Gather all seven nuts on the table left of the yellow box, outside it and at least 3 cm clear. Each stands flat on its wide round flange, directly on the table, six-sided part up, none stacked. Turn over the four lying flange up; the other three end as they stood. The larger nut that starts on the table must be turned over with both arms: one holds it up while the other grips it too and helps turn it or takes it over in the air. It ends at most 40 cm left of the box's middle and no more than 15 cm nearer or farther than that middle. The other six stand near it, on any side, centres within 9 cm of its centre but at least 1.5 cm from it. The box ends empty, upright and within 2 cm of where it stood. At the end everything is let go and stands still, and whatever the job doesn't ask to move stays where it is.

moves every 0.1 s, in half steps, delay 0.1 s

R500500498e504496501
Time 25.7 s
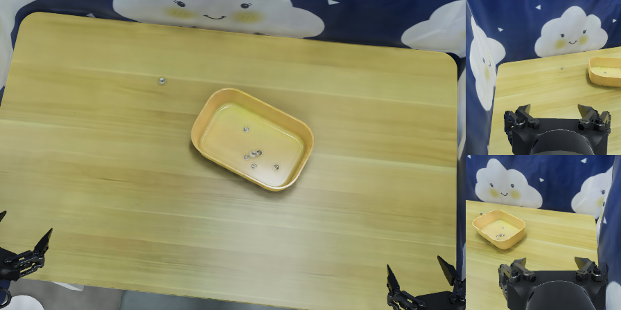C573 R576783288486559579599501517090e575713139 L409781306528558576594501465090e396737162

R503502496498496498500e514482502
R507504491496492497500e531464508
R507504489496488497500e548444514
R504506485494484497500e561428523
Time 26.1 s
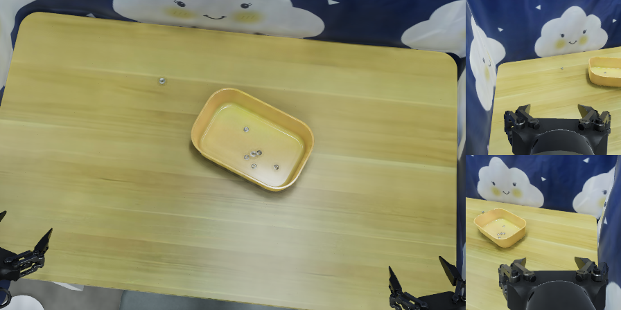C573 R576783287484560578598500520090e579708140 L409781306528558576594501465090e396737162

R500508486490480497500e573416535
R491508491490476497500e583408552
R475508497492472499500e589406570
R458510501491468505500e594410589
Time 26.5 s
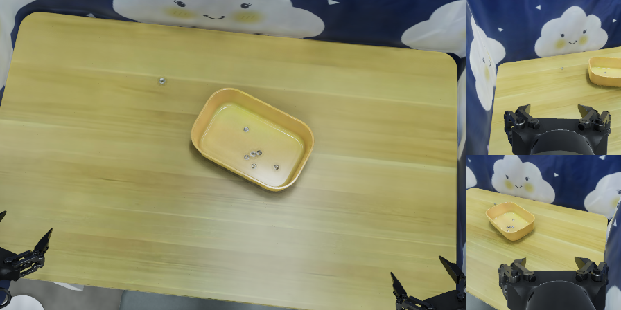C573 R576783286474563573594500533090e593693148 L409781306528558576594501465090e396737162

R438512508491466511500e594422609
R419516516494466517500e594440627
R395518517493466523500e588462642
R373520518494468531500e579488649
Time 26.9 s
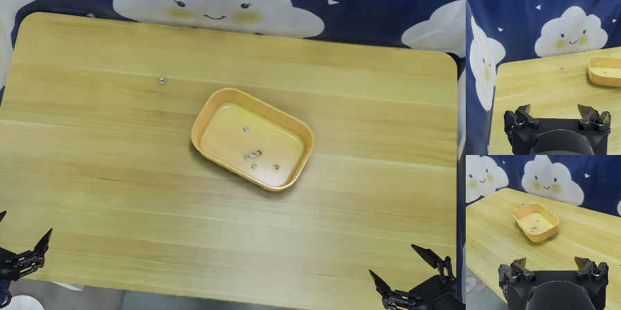C573 R563783289454561564585509552090e610680169 L409781306528558576594501465090e396737162

R355516518495472539500e569518651
R344514513495476545500e556546646
R338508510496482549500e541572636
R342502507494490553500e527596618
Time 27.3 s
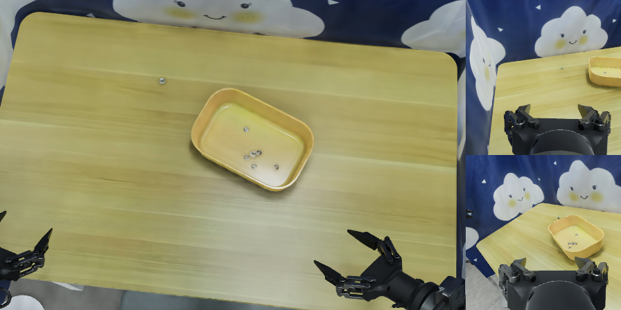C573 R536783294429545554569531565090e622684196 L409781306528558576594501465090e396737162

R350496506493498557500e512614595
R366490510493506557500e499624573
R385488512491512556500e486630548
R407488511488518554500e477628523
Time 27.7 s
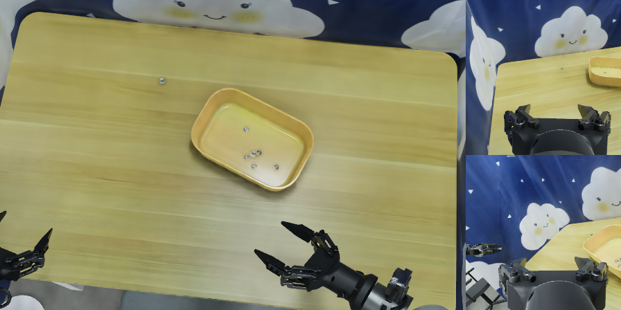C573 R510780298418517555554556563090e624704213 L409781306528558576594501465090e396737162

R429492515488522548500e468622504
R450498516487526544500e462610489
R470502518489526538500e461596479
R481508512490524531500e462580472
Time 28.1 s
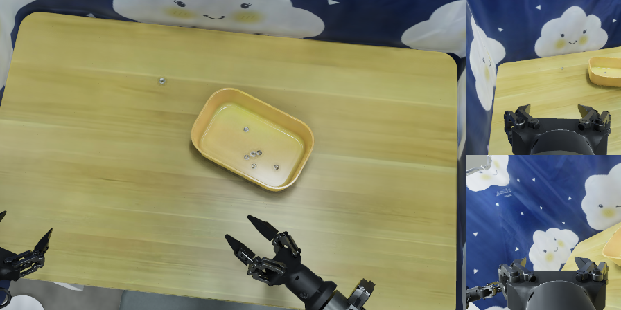C573 R498778303426496567542576551090e619726214 L409781306528558576594501465090e396737162

R493510511491522523500e469562474
R497510506492516517500e475544477
R499508504493510511500e484526484
R500504502497504504500e493512493
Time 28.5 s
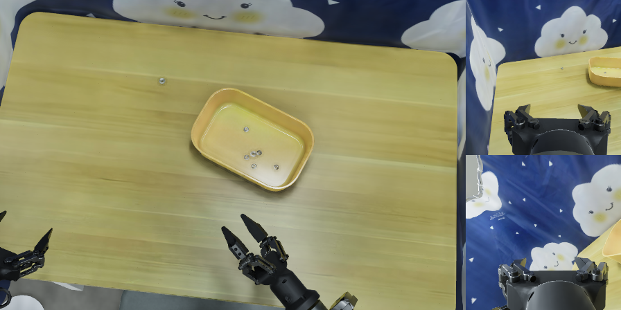C573 R497779305437489577536584541090e614737210 L409781306528558576594501465090e396737162

hold
hold
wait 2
L507506511498500500500
L515514524496500500500
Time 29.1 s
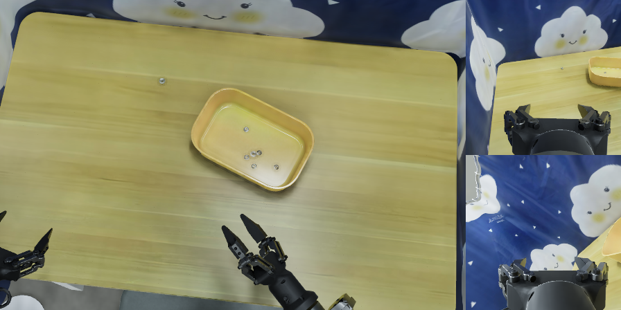C573 R497779305438489577535585540090e613738209 L410781306528558576594501465090e395738163

L525520543494500503491
L533528552492500503491e426522572
L535524552492500503493e390482576
L534530546490502503491
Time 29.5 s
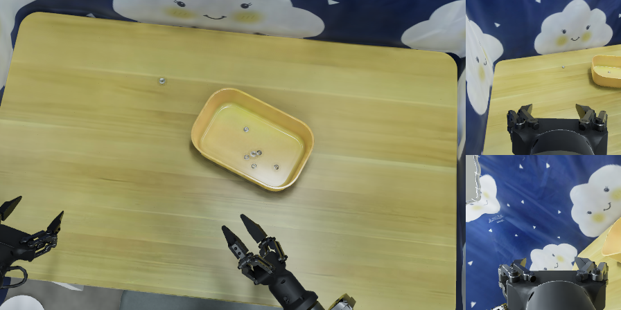C573 R497779305438489578535585540090e613738209 L414785315526562574594501466082e385741174

L536534550490502503492
L537534552490500503495e399468625
L535534552488500503491e417474631
L535534554489502505492
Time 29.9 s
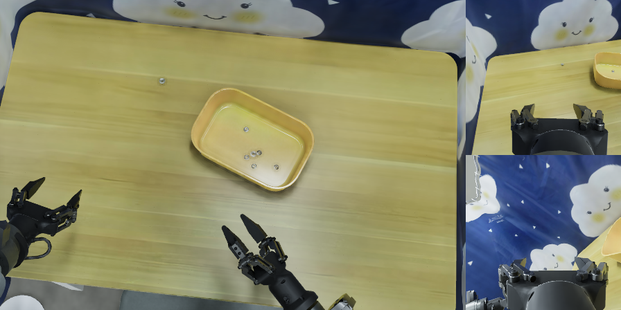C573 R497779305438489578535585540090e613738209 L421791325525567570594500467073e364736195

L533534556491500505494
L533532556492500503491
L533532558490500503493e483494621
L531532559491500505495e491492620
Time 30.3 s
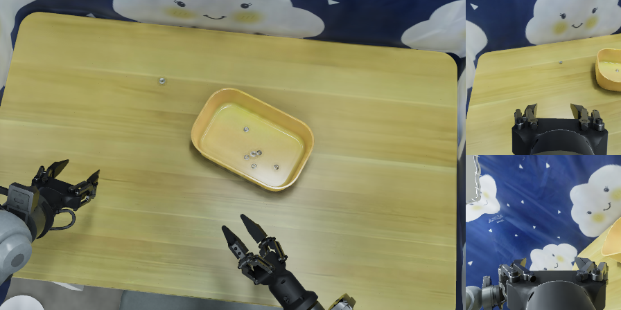C573 R497779305438489578535585540090e613738209 L428797336523573565594499467063e358736219

L530530561493500505491
L533532558490500503492
L533532558490498503494e515498603
L530530561493498505491
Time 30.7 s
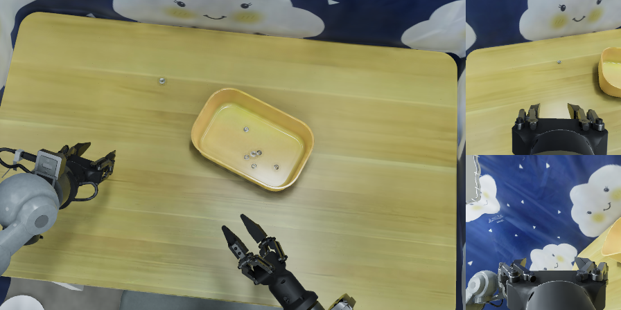C573 R497779305438489578535585540090e613738209 L435804347521577560595499468053e358736241

L532532561491500505492
L531532559490500503495e530490595
L528528561493498505491
L527532559491498505492
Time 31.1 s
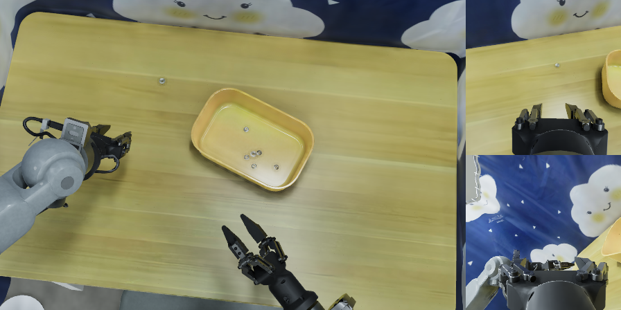C573 R497779305438489578535585540090e613738209 L442810359519582555595500468045e364736260

L533532558490498503494e543486585
L526530563491498505491
L528530561491498505492
L527530559491498505495
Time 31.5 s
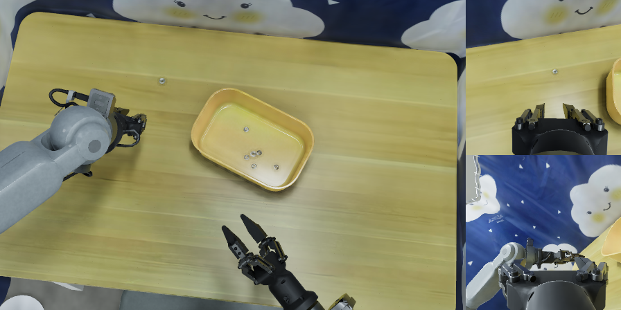C573 R497779305438489578535585540090e613738209 L449816370516586549595500469034e373734276

L511520537
L508516533496498502493
L512520533494498503493e531478542
L520516534494500503495e538476548
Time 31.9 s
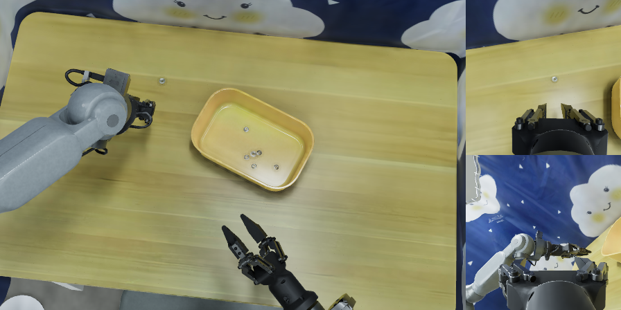C573 R497779305438489578535585540090e613738209 L453820378514588545595500470028e381732286

L510512531
L505512524498498502500
L506510515e519478526
L508506515498500500500e518468528
